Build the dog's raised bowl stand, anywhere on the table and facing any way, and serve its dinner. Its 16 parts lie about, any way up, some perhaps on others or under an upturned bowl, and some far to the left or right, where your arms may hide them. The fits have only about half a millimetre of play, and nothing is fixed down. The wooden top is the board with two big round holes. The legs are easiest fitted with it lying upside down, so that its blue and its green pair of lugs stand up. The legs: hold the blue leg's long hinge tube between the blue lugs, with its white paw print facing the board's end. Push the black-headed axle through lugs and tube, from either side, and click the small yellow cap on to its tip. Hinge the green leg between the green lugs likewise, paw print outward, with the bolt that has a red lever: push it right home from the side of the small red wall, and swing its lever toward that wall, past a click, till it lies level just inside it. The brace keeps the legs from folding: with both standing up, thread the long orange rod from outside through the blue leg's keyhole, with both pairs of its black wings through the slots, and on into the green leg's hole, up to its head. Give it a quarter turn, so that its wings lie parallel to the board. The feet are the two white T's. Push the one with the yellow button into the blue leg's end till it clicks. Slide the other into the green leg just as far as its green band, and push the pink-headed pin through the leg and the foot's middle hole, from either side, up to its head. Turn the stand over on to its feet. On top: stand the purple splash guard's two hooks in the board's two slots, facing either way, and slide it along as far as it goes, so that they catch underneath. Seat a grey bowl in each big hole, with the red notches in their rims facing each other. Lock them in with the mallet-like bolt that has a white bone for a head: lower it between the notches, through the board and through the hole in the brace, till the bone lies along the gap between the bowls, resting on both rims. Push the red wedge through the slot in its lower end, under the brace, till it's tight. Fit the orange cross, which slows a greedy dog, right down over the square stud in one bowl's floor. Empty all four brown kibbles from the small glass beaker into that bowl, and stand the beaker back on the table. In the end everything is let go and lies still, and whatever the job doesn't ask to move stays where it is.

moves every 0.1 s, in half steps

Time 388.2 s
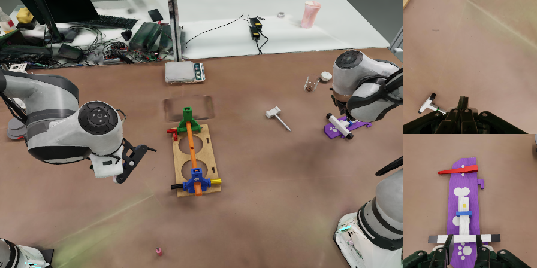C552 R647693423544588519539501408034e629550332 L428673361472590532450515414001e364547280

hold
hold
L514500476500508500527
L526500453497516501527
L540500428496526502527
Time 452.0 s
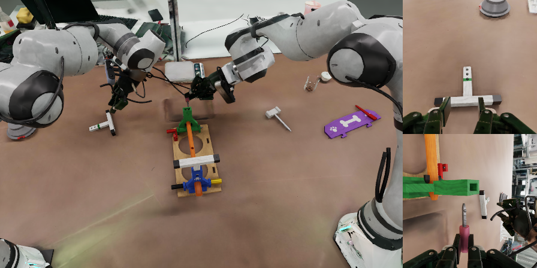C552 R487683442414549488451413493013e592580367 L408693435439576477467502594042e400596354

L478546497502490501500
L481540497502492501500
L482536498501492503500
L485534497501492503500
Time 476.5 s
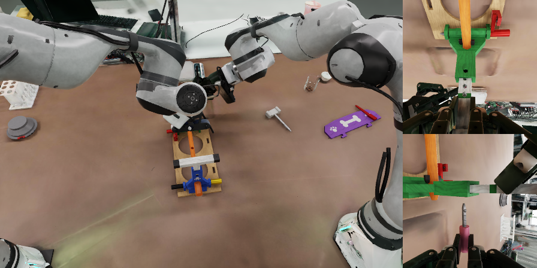C552 R487683442414549488451413493013e592580367 L488671423490570570401500486020e398567331

L500526500
L502524501
L502518501
L502516501
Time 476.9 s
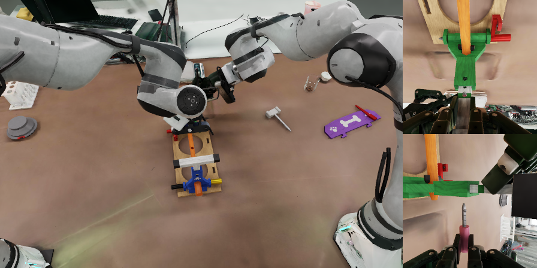C552 R487683442414549488451413493013e592580367 L488674423490571570401500486020e399569332

L501516498
L501512498
L501510498
L501510498
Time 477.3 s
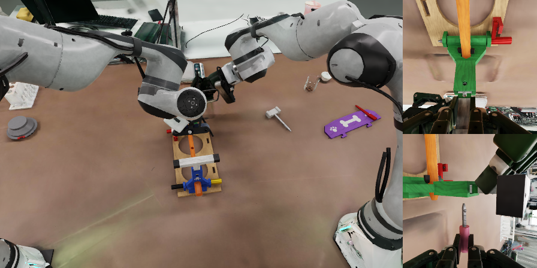C552 R487683442414549488451413493013e592580367 L488676423490571569401500486020e399569333

L501506498
L501506498
hold
hold
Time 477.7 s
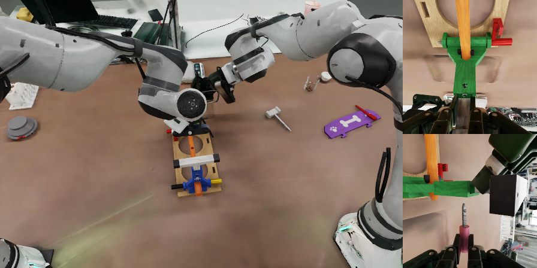C552 R487683442414549488451413493013e592580367 L488677423490571569401500486020e400570333

hold
hold
hold
hold
hold
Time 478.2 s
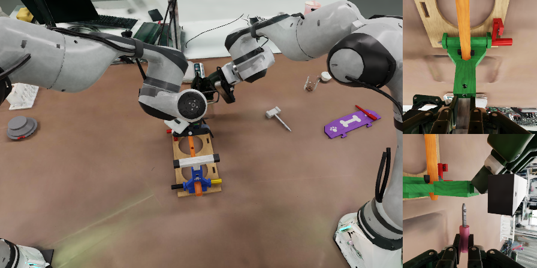C552 R487683442414549488451413493013e592580367 L488677423490571570401500486020e400570333

hold
hold
L499498502
hold
hold
hold
hold
hold
L501498503
L501496503497502501490
L501496503
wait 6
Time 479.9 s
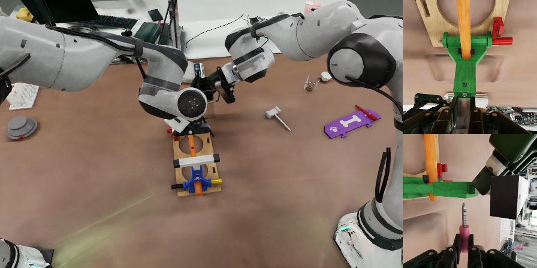C552 R487683442414549488451413493013e592580367 L488677423491571569401500487020e400570333

hold
hold
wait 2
R495502497496500499490 L498502496
R491502492490500501490 L498502496
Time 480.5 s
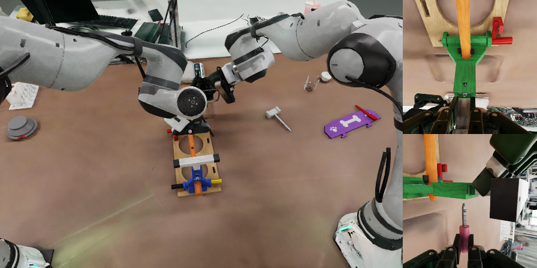C552 R487683442414549488451413493013e592580367 L488677423491572569401500487020e400570333

R491502492490500501490
R494504494490500501490 L498502496
R495504497493500500490 L498502496
R497504498493500500490 L498502496
R497504498493500500490 L498502496
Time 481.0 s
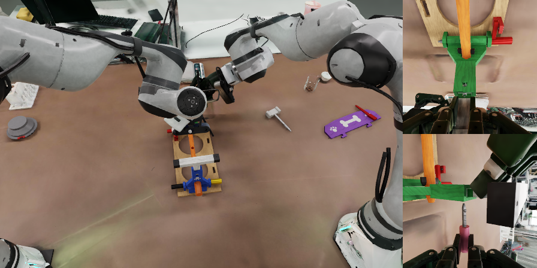C552 R486683442414549488452413494013e592580367 L488676423491572569401500487020e400570333

R497504498493500500490 L498502496
R498504499493500500490 L498502496
R499506502 L498502496
R499504502 L498502496
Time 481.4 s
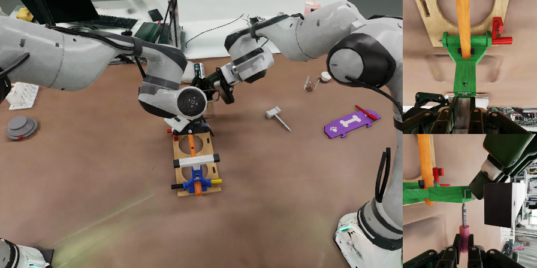C552 R486683441413548486452412497013e592581368 L488676423491572569401500487020e400570333

R498504503
hold
hold
hold
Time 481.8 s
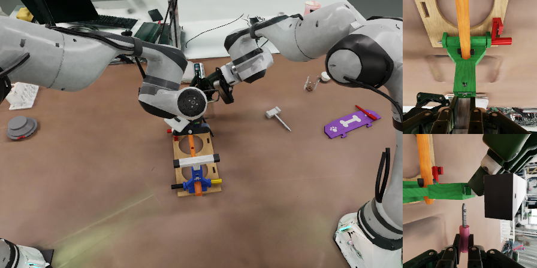C552 R485683442413547486452412498013e592581368 L488677423491572569401500487020e400570333

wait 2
R502502497
R502502497
R502502497
hold
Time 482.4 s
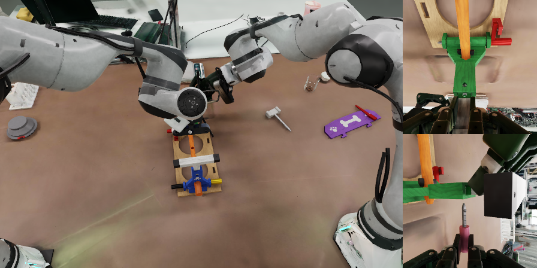C552 R485684442413548486452412497013e592581368 L488677423491572569401500487020e400570333

hold
R502500497
R503498492501500498490
R502498489
R504498486
R504498483
R506498480
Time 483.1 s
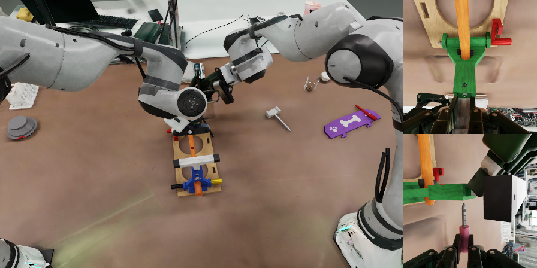C552 R485684441413548486452412497013e592581368 L488677423491572569401499487020e400570333

R507498478
R509498475
R510496478
R509494482
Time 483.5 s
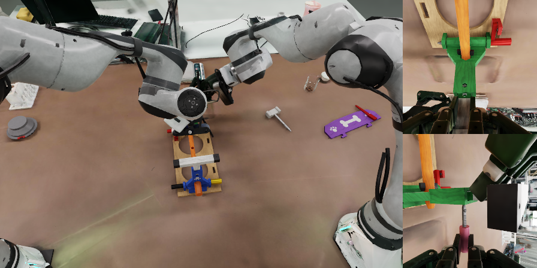C552 R485685440414548485452413497013e592581368 L488677423491572569401499487020e400570333

R510492485
R510490485
R509490487
R508492488
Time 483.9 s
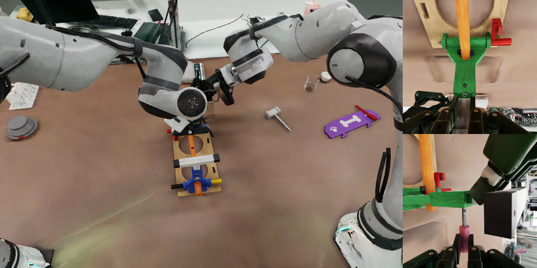C552 R485684439414549485451413498013e592580367 L488677423491572569401499487020e400570333

R504496493
hold
L498498503
L498498503
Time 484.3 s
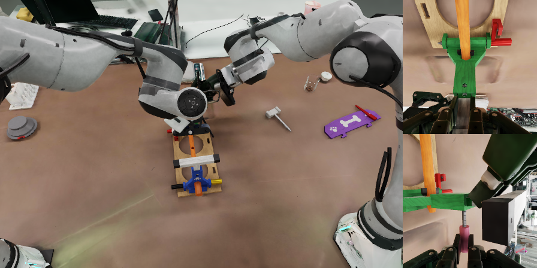C552 R486684438414550486450413497013e592579366 L488677423491572569401500487020e400570333

L498498503
R498498503
R499498504
R499498504
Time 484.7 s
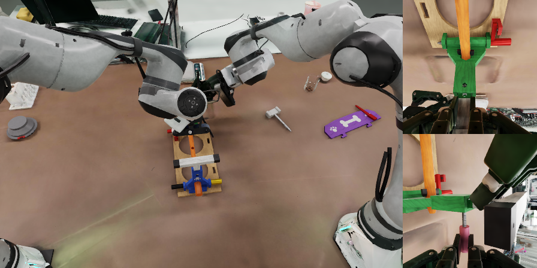C552 R486684437414549486451413497013e592579366 L488677423491572569401500487020e400570333

R499498497 L498498506
R501496491 L496498509
R501496484502500501490 L497498512503498499490
R504496476 L496496517
R504496472 L494496520
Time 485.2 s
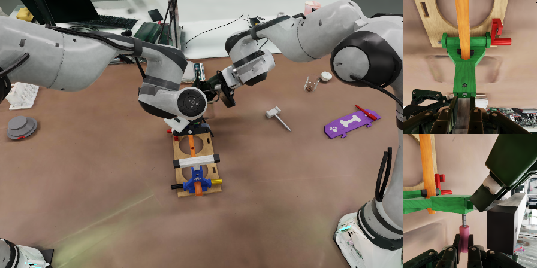C552 R486684437413548487452412496013e592578366 L488677423491572569401500487020e400570333

R505496467501500498490 L493496524
R505496467 L494496527
R507496471504500498490 L494496527
R508496474 L496496528
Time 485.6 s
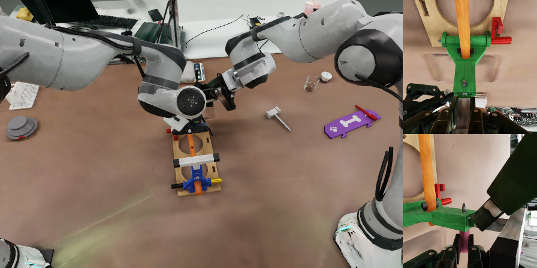C552 R486683433413548487452412496013e593576364 L487676424490572569401500486020e399570334

R507498476 L496496531503500502490
R505498470499498497490 L494494534
R505500463 L492494538
R505500463498494496490 L492494538
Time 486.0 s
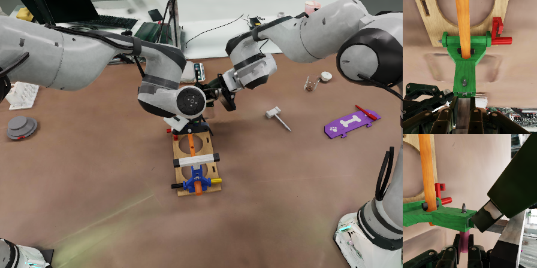C552 R487683433413548489452412496013e593575363 L488676424491572569401500486020e399570334

R504500457498494496490 L491494542
R504500450498492496490 L490494544
R503500449497492498490 L489494546
R501502443497492498490 L487494549505500503490
R500502438497490498490 L486492553505498503490
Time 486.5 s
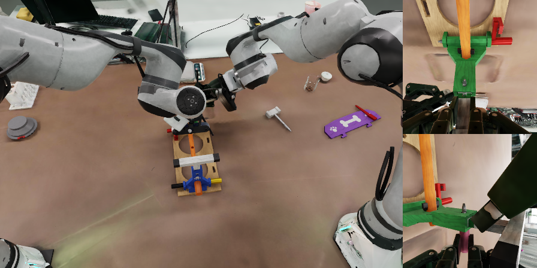C552 R487683432413548489452412496013e593575363 L488676424491572569401501487020e399570334

R501502436497490498490 L486492553507498504490
R500502438495490497490 L484492554507498504490
R499502437495490497490 L484492554507498504490
R499502437495490497490 L484492554507498504490
R498502438495490497490 L482492556507498504490
R498502438495490497490 L482492556507498504490
R498502438494490498490 L482492556507498504490
R498502438494490498490 L482492556507498504490
R498502438494490498490 L482492556507498504490
R499502454497492498490 L487494542505498503490
R499500468498494499490 L491496528503498502490
R499500483498498499490 L496498514502500501490
R501500498500500500490 L500500500500500500490
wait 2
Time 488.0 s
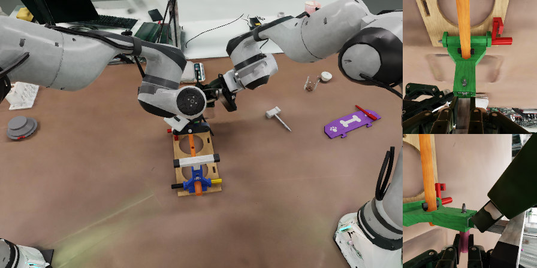C552 R487683432413548489452413496013e594575363 L488676424491572569401501487020e400570333

R501500498500500500518 L500500500500500500518
R501500498500500500518 L500500500500500500518
R501500498500500500518 L500500500500500500518
R500500500500500500510 L500500500500500500511
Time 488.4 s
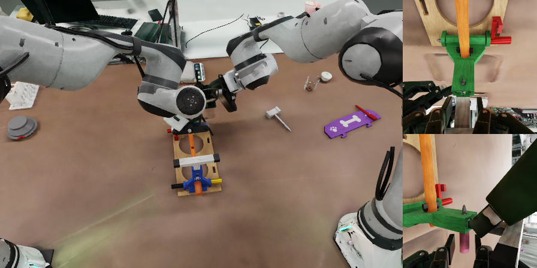C552 R487683432413549489452413496031e594575363 L488676424491572569401500486038e399570334

L504500498
L505500496
L505500496
L505500496
L505500496
L505500496
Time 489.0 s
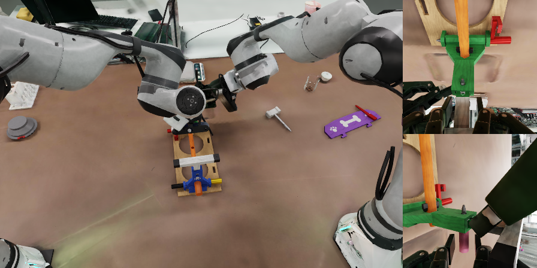C552 R487683432413548489452412496031e594575363 L488676424491572569401501486038e399570334

L505500496
L504500498
hold
R519490515 L502480482
